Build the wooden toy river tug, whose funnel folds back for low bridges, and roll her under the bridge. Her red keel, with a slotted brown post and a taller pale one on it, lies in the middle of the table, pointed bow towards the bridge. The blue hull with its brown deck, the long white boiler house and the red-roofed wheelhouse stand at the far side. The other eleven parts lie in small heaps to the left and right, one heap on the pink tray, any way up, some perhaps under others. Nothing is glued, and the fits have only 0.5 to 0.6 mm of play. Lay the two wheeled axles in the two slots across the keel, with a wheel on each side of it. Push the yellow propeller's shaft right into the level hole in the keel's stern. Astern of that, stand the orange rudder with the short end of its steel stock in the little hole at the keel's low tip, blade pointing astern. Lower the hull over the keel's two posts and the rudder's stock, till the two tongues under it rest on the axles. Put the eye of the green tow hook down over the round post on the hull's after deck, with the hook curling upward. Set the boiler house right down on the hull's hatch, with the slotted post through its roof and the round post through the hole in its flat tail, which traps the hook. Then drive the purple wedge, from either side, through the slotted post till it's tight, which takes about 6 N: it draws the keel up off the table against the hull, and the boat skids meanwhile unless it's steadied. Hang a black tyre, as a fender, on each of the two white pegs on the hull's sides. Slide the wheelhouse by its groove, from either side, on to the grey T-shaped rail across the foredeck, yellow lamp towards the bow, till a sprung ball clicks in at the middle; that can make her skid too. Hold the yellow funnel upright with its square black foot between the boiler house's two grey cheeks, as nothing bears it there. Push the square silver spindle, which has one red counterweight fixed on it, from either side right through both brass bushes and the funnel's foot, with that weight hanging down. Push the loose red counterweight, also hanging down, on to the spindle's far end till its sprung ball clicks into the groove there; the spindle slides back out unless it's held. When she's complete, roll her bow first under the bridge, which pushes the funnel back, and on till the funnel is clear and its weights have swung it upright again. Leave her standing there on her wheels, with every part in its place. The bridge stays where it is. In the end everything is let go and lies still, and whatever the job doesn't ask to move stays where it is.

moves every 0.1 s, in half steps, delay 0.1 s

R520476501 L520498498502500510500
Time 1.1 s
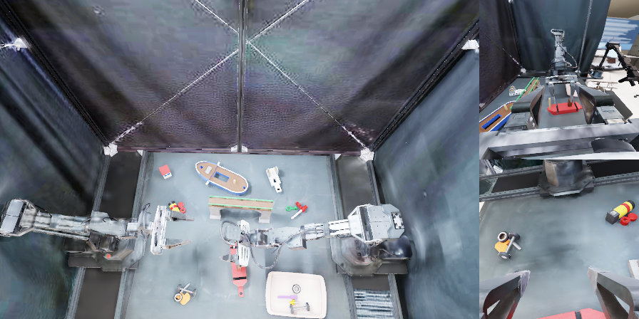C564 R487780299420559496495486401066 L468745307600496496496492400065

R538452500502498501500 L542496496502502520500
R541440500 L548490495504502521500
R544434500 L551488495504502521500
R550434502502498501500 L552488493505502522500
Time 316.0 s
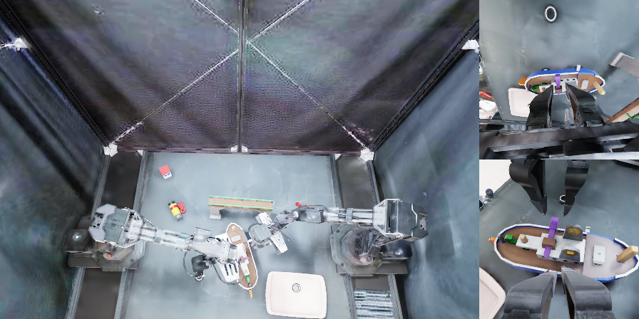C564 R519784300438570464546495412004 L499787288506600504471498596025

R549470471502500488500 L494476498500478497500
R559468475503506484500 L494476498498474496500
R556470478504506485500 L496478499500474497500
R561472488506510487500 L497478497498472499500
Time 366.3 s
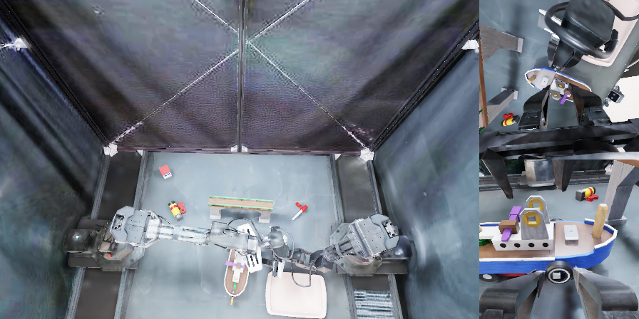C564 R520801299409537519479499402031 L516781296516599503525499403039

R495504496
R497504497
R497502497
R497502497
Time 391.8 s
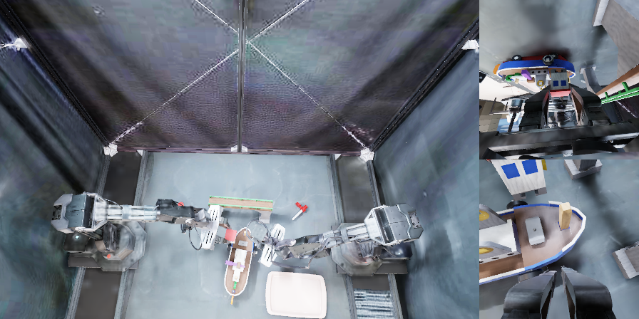C564 R522800307449582524455498411004 L497784309553584492520497598038

L509520492
L506520492501502506490
L506520492
L506518489
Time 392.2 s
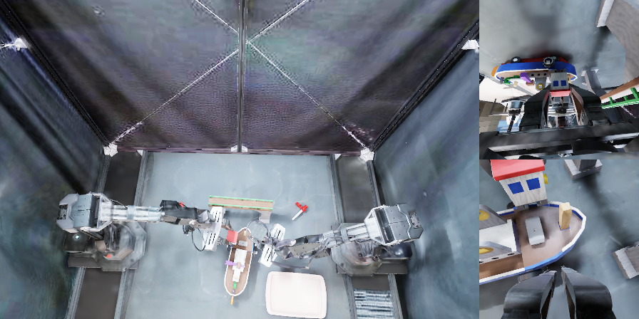C564 R522799307449582524455498411004 L498787308551586491520498598038

L503512493
L502506494
L501504496
L501504496
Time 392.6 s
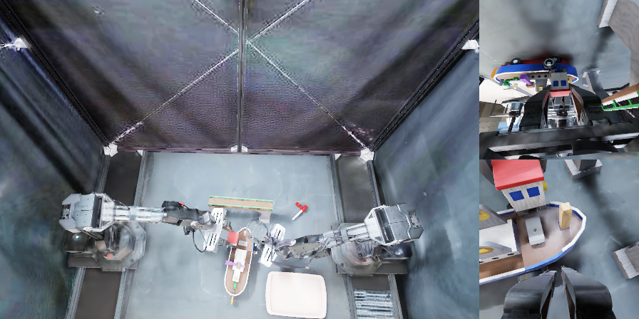C564 R522799307449582524455498411004 L498789308550586491521498598037

L501504496
L501504496
L501502496
hold
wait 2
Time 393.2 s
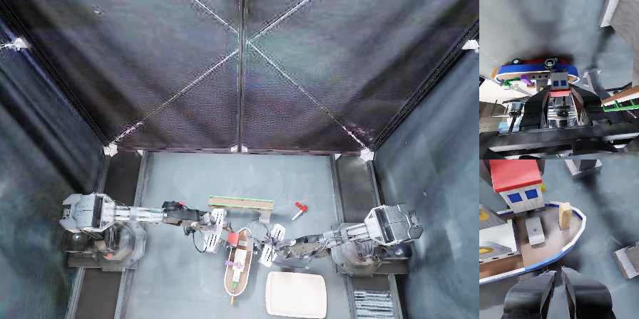C564 R522799307449582524455498411004 L499789307550586491521498598037

hold
R496502502 L500504500499496502490
R495506503 L501504498
R493508505 L503508497
R491510505 L504510498
R490508502 L503508500
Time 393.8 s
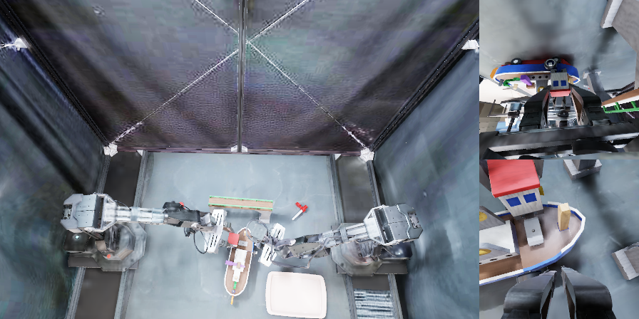C564 R522800308449582524455498411004 L499790307550586491520499598037

R492504501
R491500498 L498504499
R493500499 L497504500
R493500499
R493500499 L497504500
R493498499
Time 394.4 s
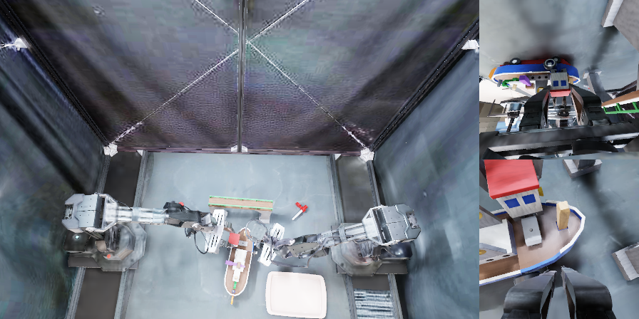C564 R521801308449583524455498411004 L499790307550586492519498598037

R494498501 L500502500
R496498499
L501502498
L503502500
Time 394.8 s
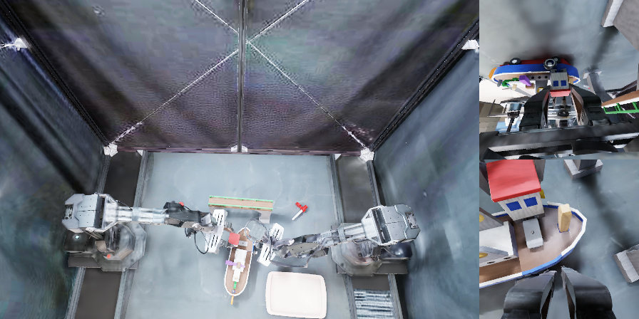C564 R521801308449583524455498411004 L500790307550586492519498598037

L504502501
L503502500
L503502500
L503502497
L503502497
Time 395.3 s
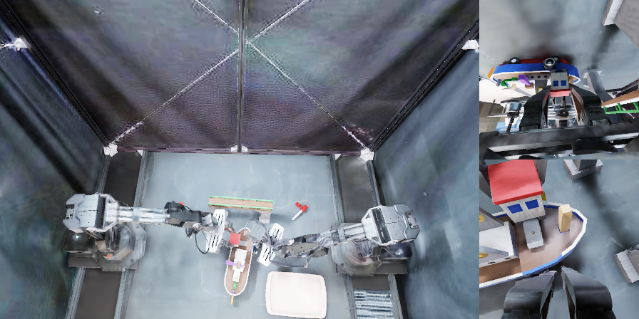C564 R521801308449583524455498411004 L500790307550586492519498598037

L503502497
L502502494
L504502495
L503502497
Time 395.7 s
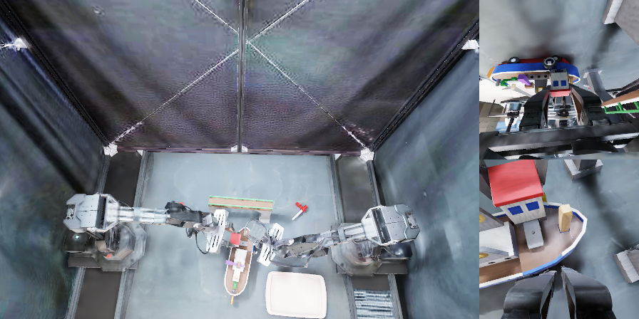C564 R521801308449582524455498411004 L501790307550586492519498598037

L501502498
L504502501
L503502500
L503504497
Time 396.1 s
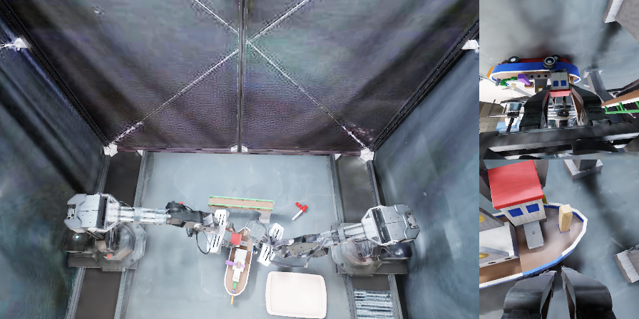C564 R521801308449582524455498411004 L501790307550586491520498598037

L503502497
L502502494
L503504497
L505502497
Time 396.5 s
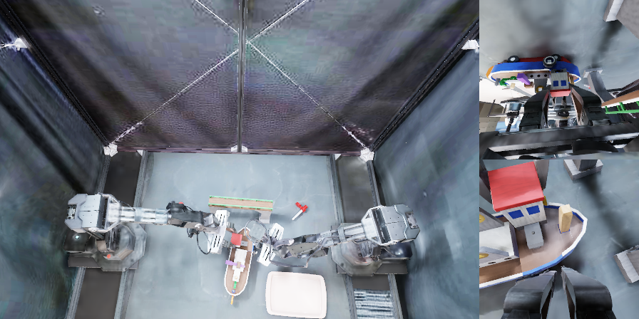C564 R521801308449582524455498411004 L502790306550586492520498598037

L504502498
hold
hold
hold
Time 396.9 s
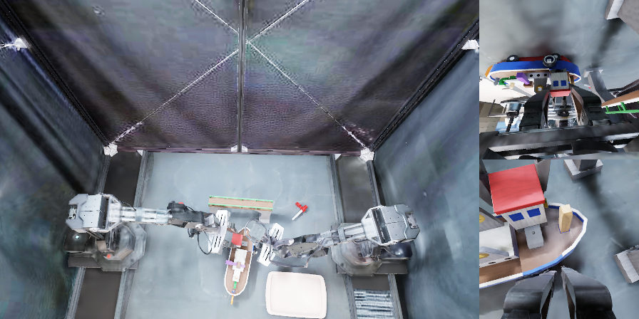C564 R521801308449582524455498411004 L502790306550586491520498598037

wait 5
R499500502 L504502498
R497498500 L510502498
L514502496
L514500496
L510500498
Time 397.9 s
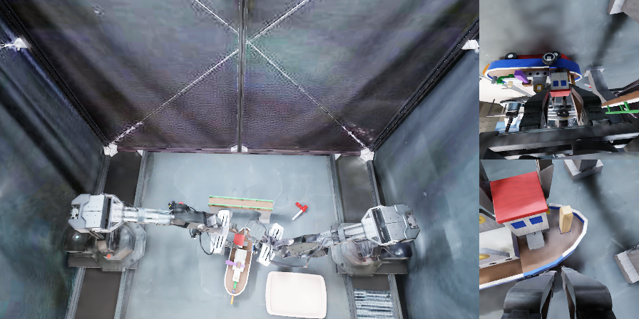C564 R520801308449582524455497411004 L504790306550586491519499598037

L511500496
L513500497
L513500497
L513500497
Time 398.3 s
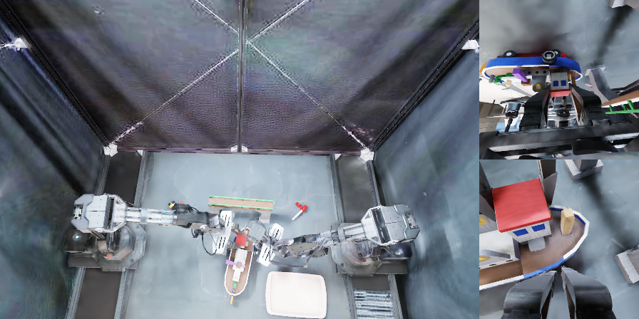C564 R520801308449582524455497411004 L506790306550586491520498598037

L517500495
L514500496
L511500496
L508500496
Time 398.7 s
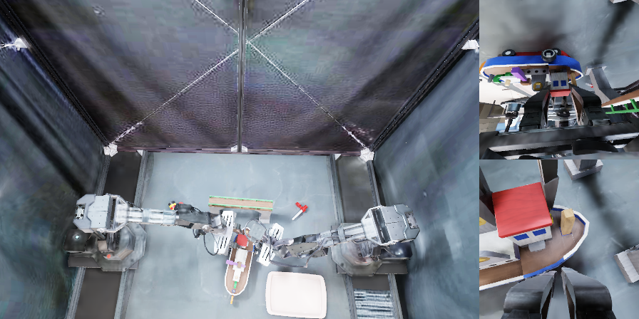C564 R521801308449583524455498411004 L507790305549587491520498598037

L507498498
L507500498
L507500498
L505500497
L505500497
L506500499
L506500499
L505500497
L505500497
L506500499
L506500499
L505500497
L506500499
L505500497
L501500498
L499500502500502497490
R502500501
R506500499
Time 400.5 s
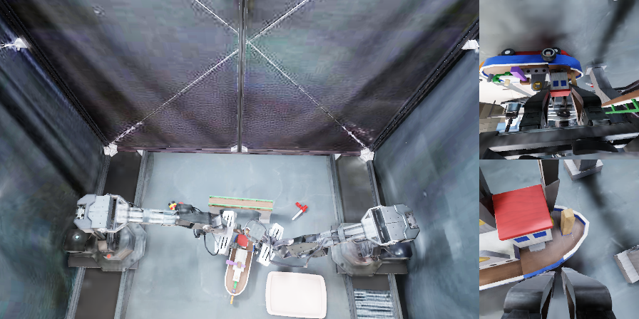C564 R520801308449583524455498411004 L508790305550586491521498598037

R506502499 L502502501
R506502499 L504502501
R504500501 L508502499
R506502499 L511500499
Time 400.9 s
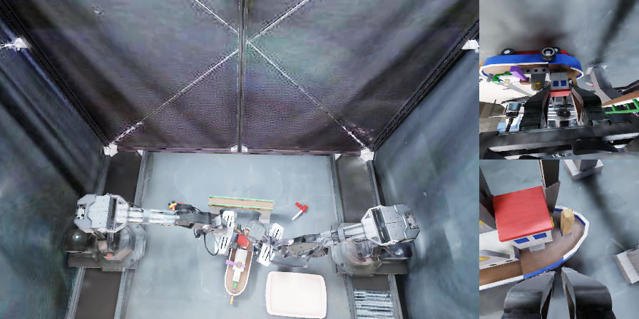C564 R520801308449582524455498411004 L508790305550586491521498598037

R506500499 L510500498
R506500499 L504500501
R506500499
R504500501
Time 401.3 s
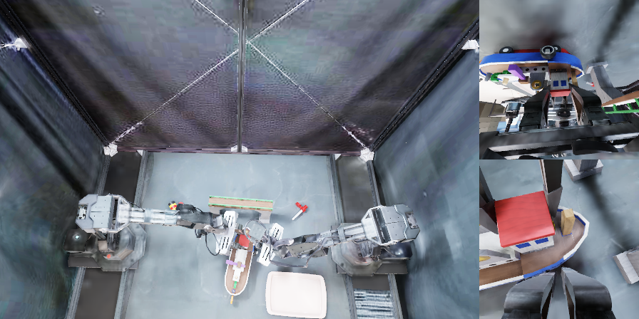C564 R520801308448582524455498411004 L509790305550586491521498598037

R504502501
R504504501
hold
hold
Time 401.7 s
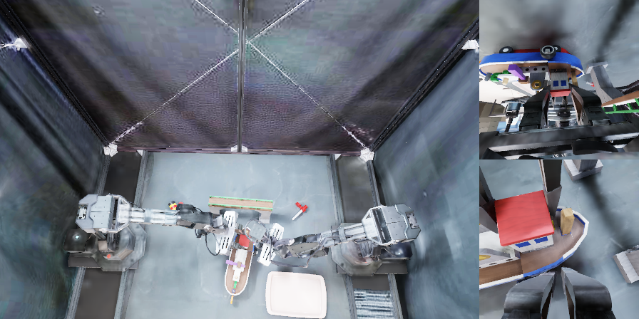C564 R521801308448582524455498411004 L509790305550586491521498598037

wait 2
L501500498500500500514
L501500498500500500506
hold
L502496501
L502494501
